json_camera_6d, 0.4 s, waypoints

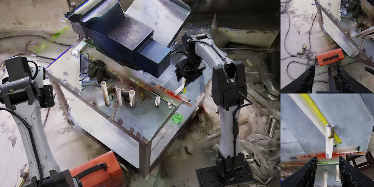R 186 -50 1260, -19 58 79, 68 66 -33, 38. L -317 20 938, -8 9 99, 99 -14 9, 37. Camera 1106, 0 -52 -85
{"right": {"position": [0.186, -0.050, 1.260], "rotation": [0.711, -0.474, 0.520, 0.678, 0.659, -0.327], "gripper": 0.038}, "left": {"position": [-0.317, 0.020, 0.938], "rotation": [-0.146, -0.986, 0.077, 0.986, -0.139, 0.091], "gripper": 0.037}}

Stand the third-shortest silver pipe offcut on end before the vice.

{"right": {"position": [0.186, -0.050, 1.260], "rotation": [0.711, -0.474, 0.520, 0.678, 0.658, -0.327], "gripper": 0.038}, "left": {"position": [-0.315, 0.021, 0.934], "rotation": [-0.139, -0.988, 0.074, 0.988, -0.132, 0.083], "gripper": 0.038}}
